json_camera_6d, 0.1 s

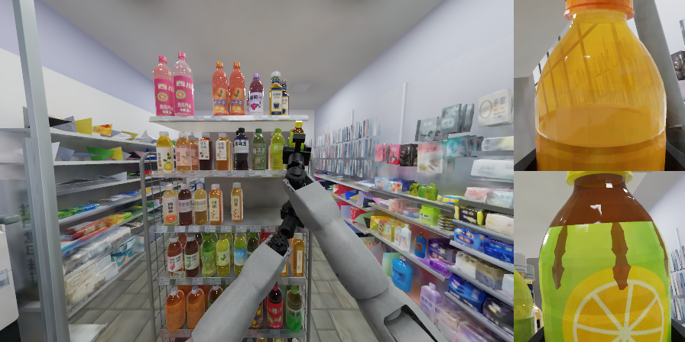R 175 -109 635, 21 -66 72, 97 10 -20, 63. L 193 147 649, 53 -59 60, 84 25 -49, 61. Base. Camera 61, -1 -100 -9
{"right": {"position": [0.175, -0.109, 0.635], "rotation": [-0.064, -0.742, -0.667, 0.975, 0.096, -0.201], "gripper": 0.063}, "left": {"position": [0.193, 0.147, 0.649], "rotation": [-0.142, -0.765, -0.628, 0.835, 0.248, -0.491], "gripper": 0.061}, "base": [0.000, 0.000, 0.000]}

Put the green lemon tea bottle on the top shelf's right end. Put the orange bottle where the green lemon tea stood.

{"right": {"position": [0.170, -0.121, 0.608], "rotation": [-0.065, -0.737, -0.672, 0.978, 0.088, -0.191], "gripper": 0.022}, "left": {"position": [0.194, 0.137, 0.624], "rotation": [-0.136, -0.762, -0.634, 0.835, 0.256, -0.487], "gripper": 0.021}, "base": [0.000, 0.000, 0.000]}
